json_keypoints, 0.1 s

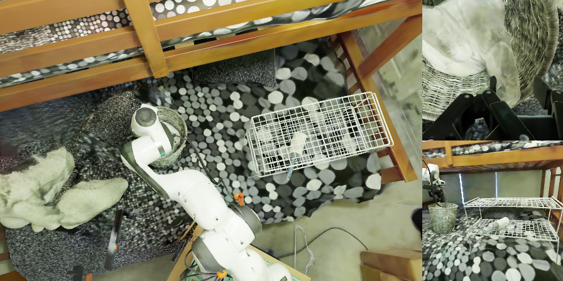R 703 -297 333, 29 6 -96, 49 85 20, 50. Camera 277 -159 1506, 12 -22 -97, -88 -48 0
{"arm": {"points": [668.5, -303.7, 448.2, 685.8, -326.4, 326.6, 719.7, -267.0, 340.3]}}

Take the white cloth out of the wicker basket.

{"arm": {"points": [678.6, -302.8, 417.5, 696.2, -325.3, 295.8, 729.6, -265.3, 309.8]}}
